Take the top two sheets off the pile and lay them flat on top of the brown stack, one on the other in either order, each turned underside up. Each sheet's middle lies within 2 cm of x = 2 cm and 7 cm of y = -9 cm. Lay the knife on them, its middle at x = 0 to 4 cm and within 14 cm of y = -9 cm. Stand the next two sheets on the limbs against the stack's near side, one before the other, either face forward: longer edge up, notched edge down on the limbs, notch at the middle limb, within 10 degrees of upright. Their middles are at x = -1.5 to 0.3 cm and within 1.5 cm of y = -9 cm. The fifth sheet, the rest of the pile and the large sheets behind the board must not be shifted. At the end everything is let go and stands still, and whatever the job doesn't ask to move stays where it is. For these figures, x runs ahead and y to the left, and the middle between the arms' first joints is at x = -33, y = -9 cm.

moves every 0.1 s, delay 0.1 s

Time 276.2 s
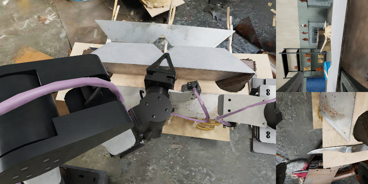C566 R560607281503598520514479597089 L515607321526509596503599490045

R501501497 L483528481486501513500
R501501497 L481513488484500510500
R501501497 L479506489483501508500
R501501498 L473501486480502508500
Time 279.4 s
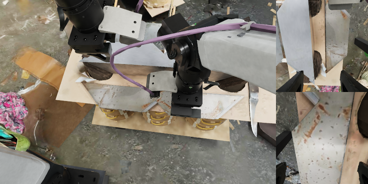C566 R525624300501600499512501599089 L482587316516599503485505401045

R501511496 L500497496492500499500
R502512495 L501497497493500499500
R502512494 L501497498493500499500
R502512494 L501498498494500499500
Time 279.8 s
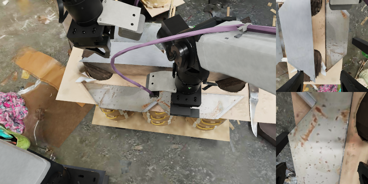C566 R525626301500600500512500599089 L481585318515599499486501401045

R502511494 L501499496494500499500
R502509494 L501500493494500499500
R502508493 L501499492494500499500
R502508493 L501500491495500499500
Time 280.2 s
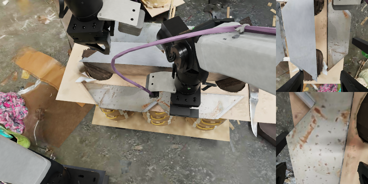C566 R525626301500600500512499599089 L481585320515599498486500401045

R502508493 L501500491495500499500
R502508493 L502500491495500499500
R502508493 L502500491495500499500
R503508493 L502500491495500499500
R502507494 L502500491495500499500
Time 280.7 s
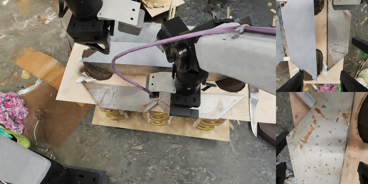C566 R525627301501600500512500599089 L481585320515599498486500401045

R501504496 L502500491495500499500
R500502498 L502500493495500499500
R501502498 L501500495497500499500
R501502498 L501500497
